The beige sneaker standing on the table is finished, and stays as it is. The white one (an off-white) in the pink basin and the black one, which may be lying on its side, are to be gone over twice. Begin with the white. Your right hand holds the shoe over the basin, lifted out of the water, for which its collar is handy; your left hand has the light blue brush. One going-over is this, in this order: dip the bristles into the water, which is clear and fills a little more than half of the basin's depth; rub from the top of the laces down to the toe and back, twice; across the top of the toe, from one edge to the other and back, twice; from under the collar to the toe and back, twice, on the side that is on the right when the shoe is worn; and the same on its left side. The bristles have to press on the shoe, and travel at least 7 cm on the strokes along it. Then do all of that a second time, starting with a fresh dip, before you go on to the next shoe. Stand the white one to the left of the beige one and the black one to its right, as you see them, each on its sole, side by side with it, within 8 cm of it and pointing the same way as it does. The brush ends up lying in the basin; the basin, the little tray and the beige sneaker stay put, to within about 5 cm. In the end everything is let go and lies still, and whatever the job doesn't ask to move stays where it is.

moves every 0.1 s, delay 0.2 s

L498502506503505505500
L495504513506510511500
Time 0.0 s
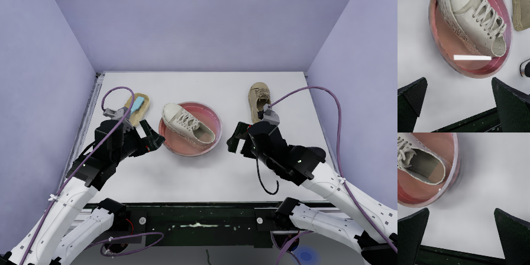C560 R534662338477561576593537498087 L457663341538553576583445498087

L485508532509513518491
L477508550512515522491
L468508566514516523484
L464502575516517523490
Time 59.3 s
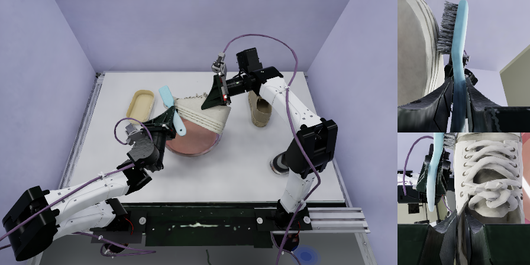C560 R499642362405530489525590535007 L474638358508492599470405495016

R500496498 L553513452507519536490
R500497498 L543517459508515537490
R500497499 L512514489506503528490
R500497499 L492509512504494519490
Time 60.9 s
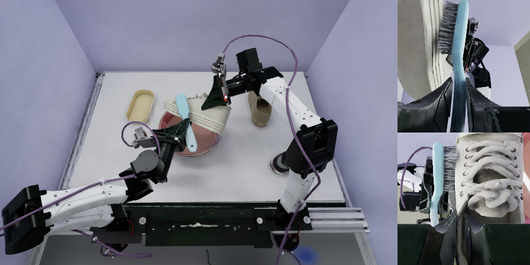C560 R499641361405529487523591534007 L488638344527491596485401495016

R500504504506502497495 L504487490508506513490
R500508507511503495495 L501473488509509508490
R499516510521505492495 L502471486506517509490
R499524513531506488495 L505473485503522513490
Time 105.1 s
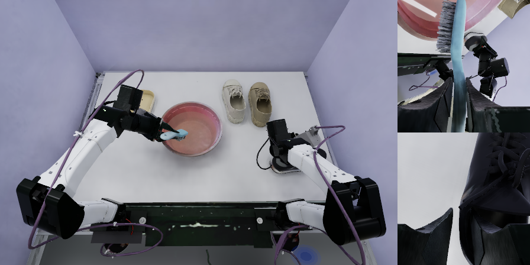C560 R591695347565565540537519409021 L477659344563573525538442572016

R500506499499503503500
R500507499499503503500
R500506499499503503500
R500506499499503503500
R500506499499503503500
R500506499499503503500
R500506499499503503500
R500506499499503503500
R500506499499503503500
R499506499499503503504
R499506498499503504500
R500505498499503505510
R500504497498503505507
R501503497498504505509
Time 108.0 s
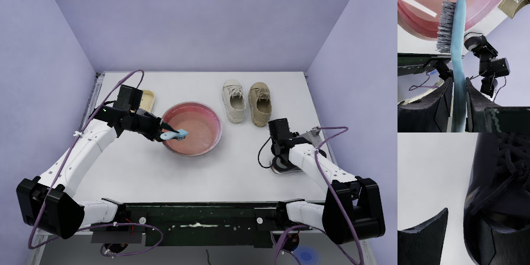C560 R591696347562568539534521408035 L477659344563573525538442572016

R502506499499502501477
R500506500500502502489
R500506500500502502489
R500506500500502502489
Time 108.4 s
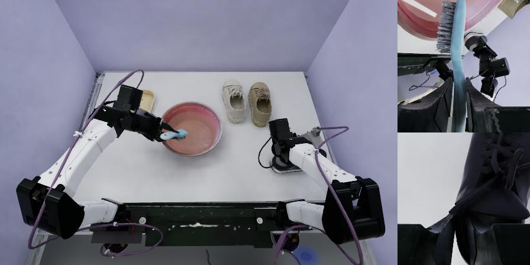C560 R591696346563568537534519408012 L477659344563573525538442572016

R500506500
R500506500
R500506500
R500506500
R500506500
R500506500
R500506500
R500506500
R500506500
R500506500
R500506500
R501501501502502501490
R502497502504502501490
R502487503509502501490
R503477504514502502490
R503462505521502502490
R504448507527503502490
R502441506529500502490
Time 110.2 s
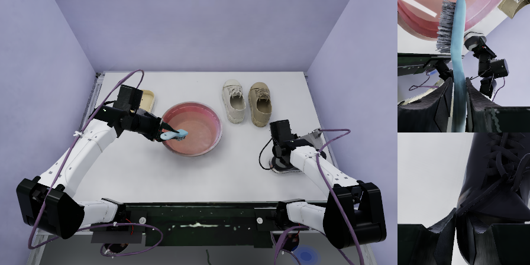C560 R591695345561568540533524409011 L477659344563573525538442572016

R499441504528498502490
R492447504522492501490 L500499500
R485452507517487500490 L499499499
R476457510512481498490
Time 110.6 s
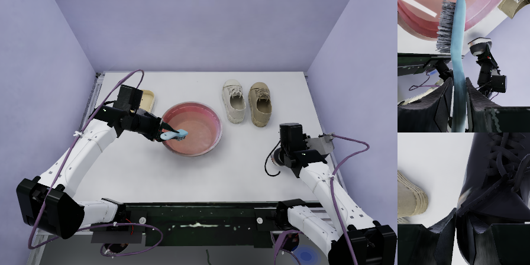C560 R591681346558558557532549418011 L477659344563573525538442572016

R470457513510478497490 L499499499
R462451516510473496490 L498499499501500499490
R458443518512471496490 L498499499
R447431520515465496490 L497500499
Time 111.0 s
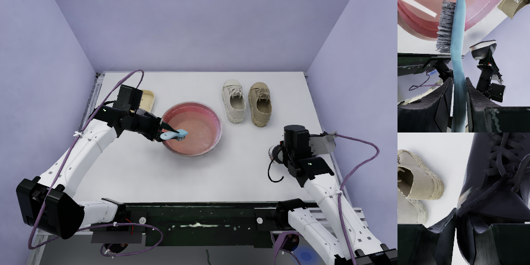C560 R585675346547555569543553427011 L477659344563573526538442572016

R438423520517460496490
R426418519518455496490 L499502499500500500490
R419415517519452496490 L499502500
R412418515518450496490
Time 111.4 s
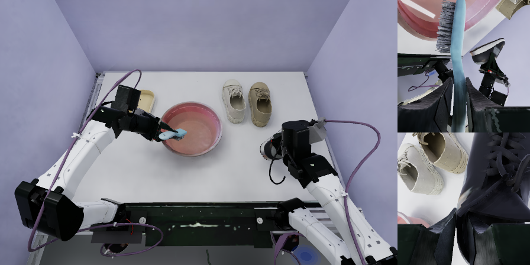C560 R570666349523553582566554447011 L476659344563573527537441572016

R408420513518449496490 L500502501
R404426510518449497490 L500502501
R401429507518448498490 L501503501499500500490
R402437504518450500490 L502502501
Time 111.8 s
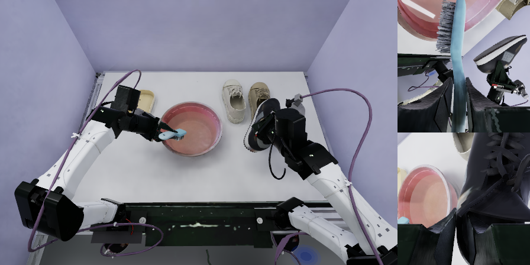C560 R545654353484550585584552485011 L475659344563573527537441572016

R404442502517452502490 L503503501
R416451502516459504490 L503502501499501500490
R426457502515464505490 L504502500
R446458503515474506490 L505502500
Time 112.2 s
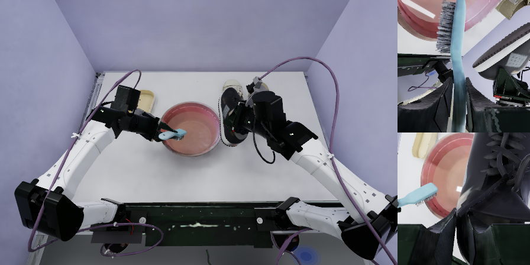C560 R521649354453552572585548521011 L475659344563573527537441572016

R460457504515482508490 L505502500
R474452504515489509490 L505502500
R481448505516493510490 L504502501
R484446506516494511490 L504502501
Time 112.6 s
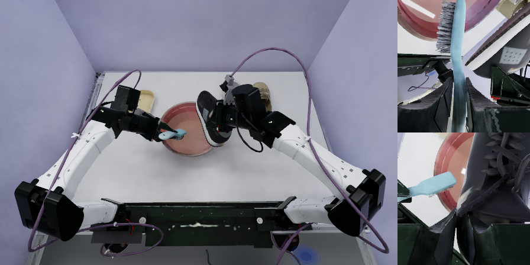C560 R505653353438556555578547541011 L475659344563573527537441572016

R486448506516495511490 L503502501
R486450506515495510490 L503501501
R486450507515496510490 L502500502
R487452506514496510490 L501499502
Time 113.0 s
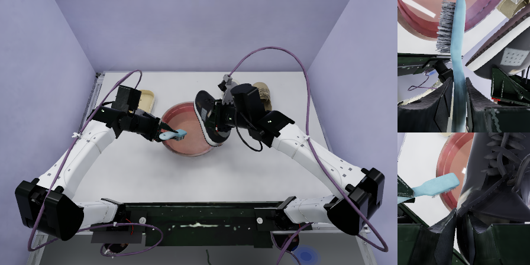C560 R504652353436555554577546543011 L476659344563573526537442572016

R490462505512497509490 L501498502
R495476503508499506490 L500498502
R500488500504500503490 L500498501
R501494499 L500498501
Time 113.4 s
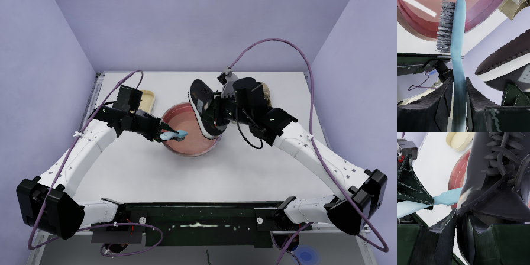C560 R500642355431545557572547551011 L476660344563573525537443573016

R502497499 L500498501
L500498501
hold
R501502500
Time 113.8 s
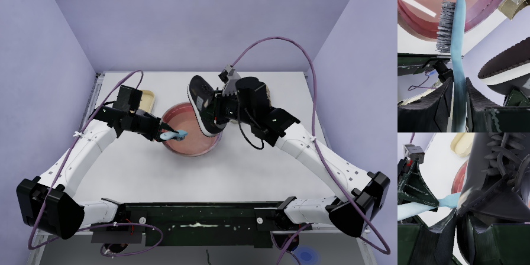C560 R500640355430542558571547553011 L476660344563573526537442573016

hold
R501502500
hold
R501502500
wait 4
R497508498500496497490 L497503499505511502490
R494515496501492495491 L495505498511521504490
R490529496501488492490 L488514504511527505490
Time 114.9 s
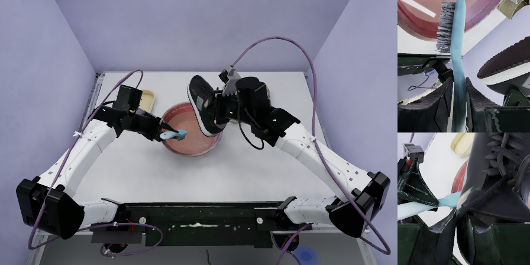C560 R500640355430541558571547553011 L476659345563573526538442572016

R486544497499485489491 L482523507508528505490
R486549498497487489490 L484536512502521503490
R488551500495490490490 L490545512498515502490
R493541499495493493491 L500548508498510500490
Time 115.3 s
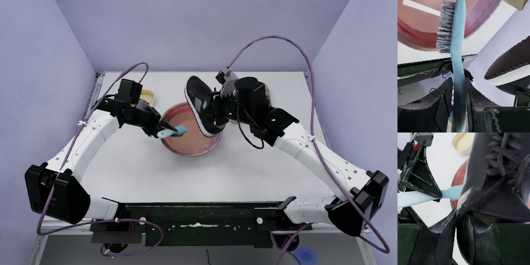C560 R498642354427543554568542559011 L474663349564574521553438557016

R496527498497495496491 L506548508500507498490
R496519499498496497491 L506539504501505497490
R497518500498497498491 L506531499500504497490
R497518500498498497491 L503512496500504497490
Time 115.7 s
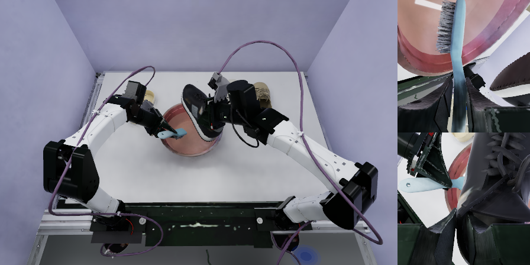C560 R497649354427548549567540562011 L473676354564576514559440553016

R497518500497498498490 L500499492500504497490
R498518499497498497491 L496481484498503497490
R498515498498497498491 L492465479497502497490
R503501499503495499490 L495444476498500495490
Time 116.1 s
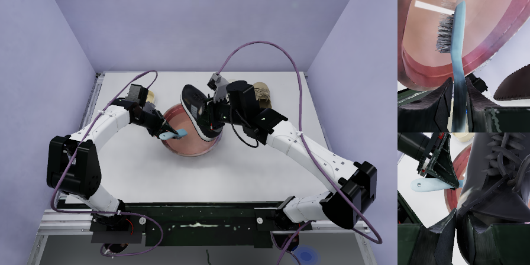C560 R496650354426548548567540563011 L474680356564575516559439552016

R507487501508494502491 L497429476500498492490
R515471508513494505491 L503421479505496487490
R524461513516495508491 L509421481507495483490
R528459517516497510491 L510423485512495480490
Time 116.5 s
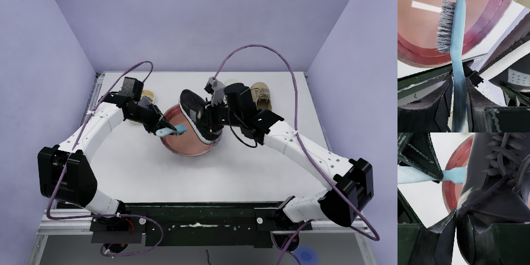C560 R496654353425550543564538567011 L474665353566572519558434549016

R525459517515497511491 L511421488517496478490
R512470511513493510491 L513420494522499477490
R501482506511488509491 L515419499524501477490
R486494495511482507491 L522430506522503480490
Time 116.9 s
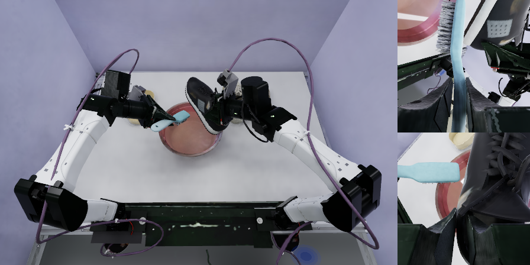C560 R503647360421539547561535572011 L476642350575557533544419540016

R475502488512478506491 L527440512519505482490
R469506481512478505491 L532458512514506487490
R467507477512479504491 L532474513509507490490
R473500477510484504491 L524488511505505494490
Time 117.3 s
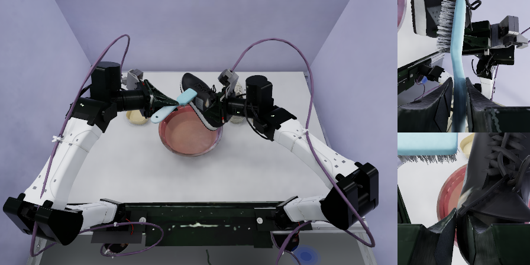C560 R501647360413530539548531582011 L481623352584535542529407522016

R481493484509488504491 L516495509502504496490
R491490493506494504491 L507495505502502497490
R497491498504497503491 L503493502503501497490
R499494500 L502493500503501498490
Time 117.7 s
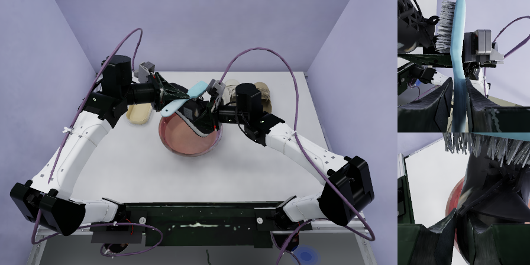C560 R493649353407526526533526591011 L489620355587530539525405518016

R500497500 L502494499503502498490
R501498500 L502495499502502499490
R501498500 L502495499502502499490
L501496499
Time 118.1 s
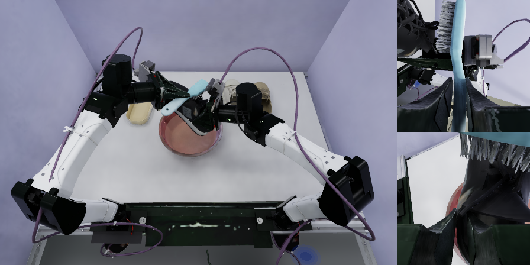C560 R492648353406524526531524592011 L489620355587529539524404517016

L501498499
hold
hold
hold
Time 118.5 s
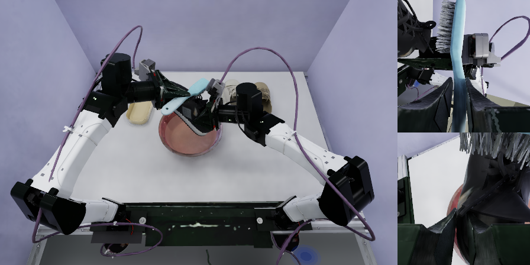C560 R492648353406524525530524592011 L489618355588527539523404515016

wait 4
L501514499497499501490
L502526497494500502490
L501534497492499503490
L498538497490498504490
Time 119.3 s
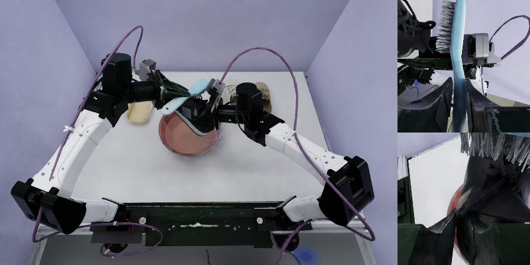C560 R492648353406524525530524592011 L489619355588527538523404515016

L486526504492494502490
L475514511494490500490
L455512522508487506490
L437512531520485512490
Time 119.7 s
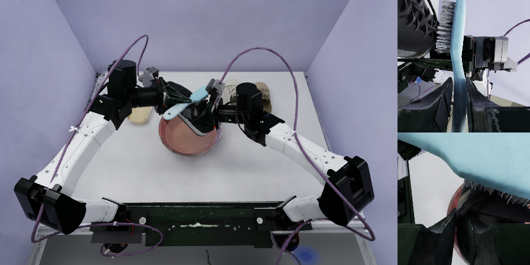C560 R492648353406524525530524592011 L490626355588531536525405520016

L441508528519486512490
L452505521513488509490
L483507505499494502490
L505508493489498496490
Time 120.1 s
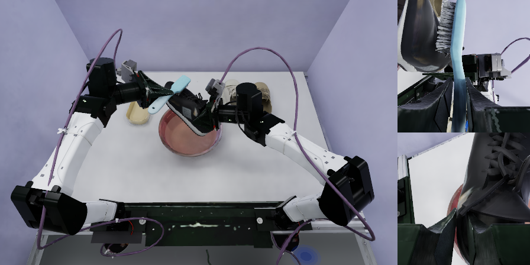C560 R492648353406524525530524592011 L474626364580530552528405511016

L532508480479503491490
L551508470470506487490
L552510467478511493490
L542514472489511499490
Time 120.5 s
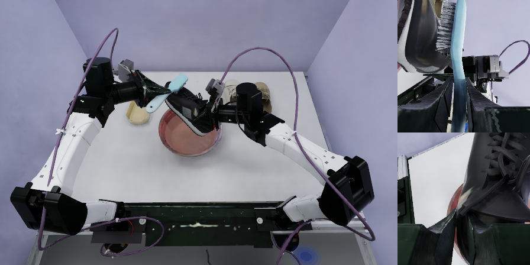C560 R492648353406524525530524592011 L476625362581529550525404515016

L509514494495502502490
L485511510496493501490
L457511525509487507490
L438513534521486513490
